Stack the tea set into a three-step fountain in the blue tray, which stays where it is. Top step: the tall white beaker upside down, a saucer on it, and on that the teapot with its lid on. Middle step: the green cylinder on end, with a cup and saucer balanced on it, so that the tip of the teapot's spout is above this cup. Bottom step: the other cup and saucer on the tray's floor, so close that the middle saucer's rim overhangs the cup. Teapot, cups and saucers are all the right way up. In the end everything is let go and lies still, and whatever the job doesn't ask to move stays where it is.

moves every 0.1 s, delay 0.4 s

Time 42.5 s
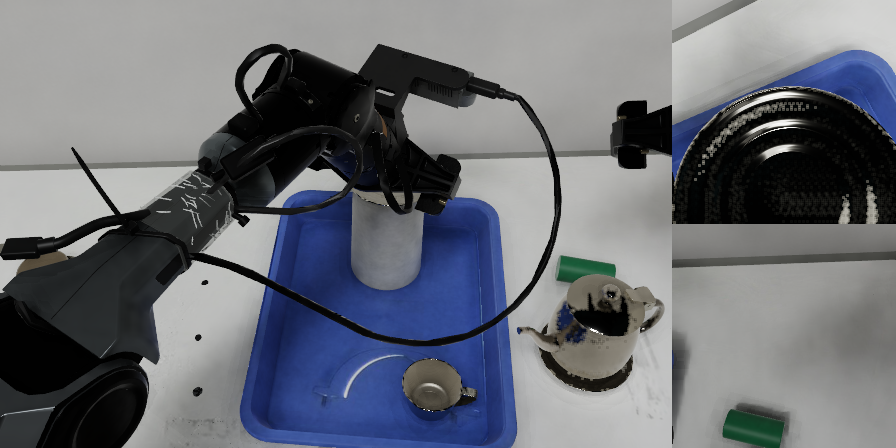C547 R574605374499574567600501501099 L512621381528583549586500450099

R477512470490515502500 L482491493497491490500
R478512469491515502500 L475491493497487488500
R479512470493516501500 L466494491498486489500
R480511471494517501500 L462497490499486491500
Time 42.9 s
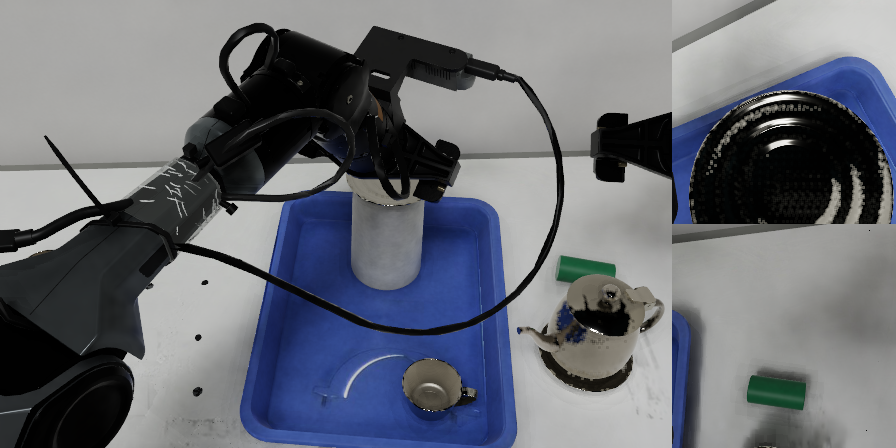C547 R568606367502579561600504491099 L511616379530582549587499450099

R487508480496513500500 L472499494500490494500
R489507482497512499500 L472503494501492496500
R489507482498512499500 L468506493502493498500
R491507482498513499500 L468508492502494499500
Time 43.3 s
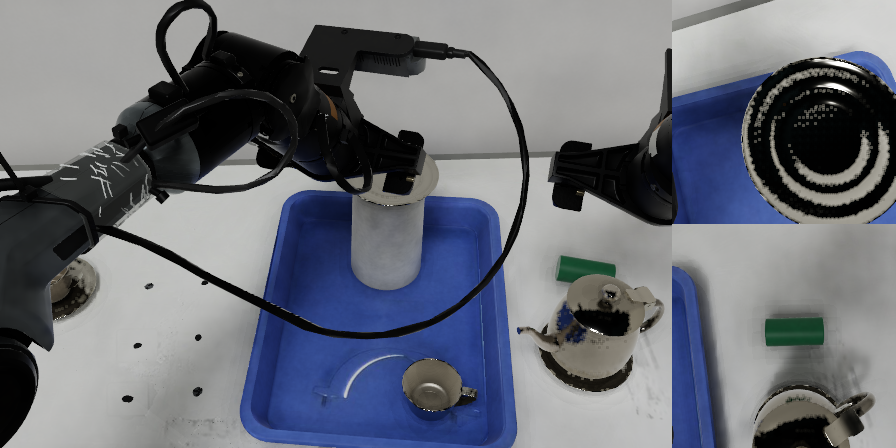C547 R560610357509585552597505475099 L501613375531581550592488462099

R489507482498513499500 L465509492503494500500
R490507483499513498500 L462511492505495502500
R490508482499513498500 L459512491505495503500
R494508488499510498500 L472508495504497502500
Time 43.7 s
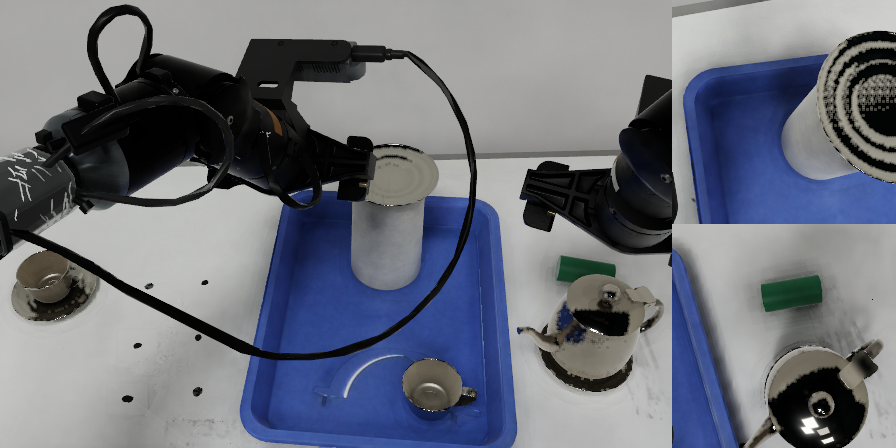C547 R555612350517587547591504460099 L489614372529580553594484471099

R496509489500510497500 L472509495504498502500
R495511488500511496500 L468510494505498503500
R495513487501513495500 L462513491506498505500
R496511490500510496500 L472510494505499504500
